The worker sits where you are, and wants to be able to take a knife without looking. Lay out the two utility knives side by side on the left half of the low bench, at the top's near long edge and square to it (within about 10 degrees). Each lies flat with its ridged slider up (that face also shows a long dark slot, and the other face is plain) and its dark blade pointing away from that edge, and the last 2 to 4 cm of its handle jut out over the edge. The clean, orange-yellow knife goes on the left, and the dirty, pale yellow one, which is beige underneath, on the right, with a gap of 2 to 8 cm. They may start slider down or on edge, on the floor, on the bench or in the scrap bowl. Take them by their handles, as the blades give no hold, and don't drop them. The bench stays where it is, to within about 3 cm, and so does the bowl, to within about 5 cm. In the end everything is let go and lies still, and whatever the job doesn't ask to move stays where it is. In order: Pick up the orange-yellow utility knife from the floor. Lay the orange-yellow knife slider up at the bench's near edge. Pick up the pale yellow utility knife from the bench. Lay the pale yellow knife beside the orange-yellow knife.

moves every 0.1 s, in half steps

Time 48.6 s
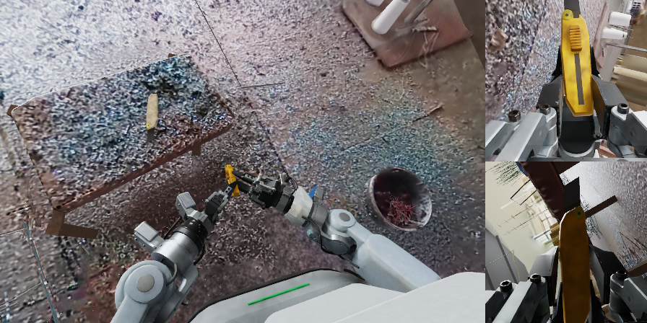C568 R512659297411508545486589457037e631613200 L515657289556542572515410541024e443591157

R500500500500500500524
R501504498498500499508
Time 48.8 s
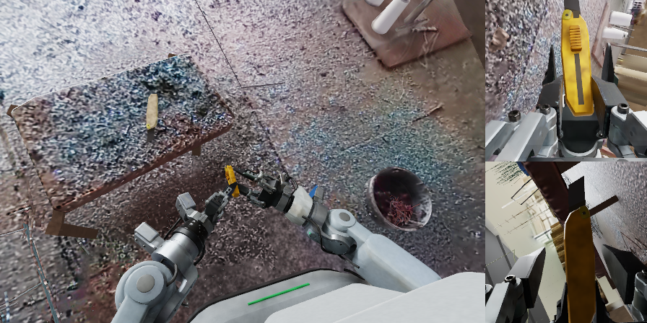C568 R512659297411508545486589457053e631613200 L515657289556543571515410541024e443591157

R501504498
hold
